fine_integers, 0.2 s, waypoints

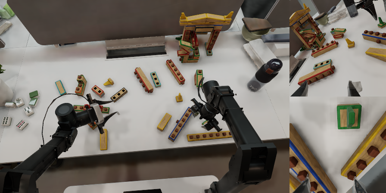R 310 -281 87, -5 12 -99, -88 -48 -1, 50. L 368 99 183, 38 -91 -15, -84 -27 -46, 43. Camera 39 -28 903, 46 -1 -89, -7 -100 -2
31047,-28137,8657,-26329,15624,1601,4969,36780,9950,18261,14085,-15481,16972,4347

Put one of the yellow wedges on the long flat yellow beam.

32368,-21238,9232,-28241,13315,1107,4998,36777,9965,18266,14090,-15477,16982,4472
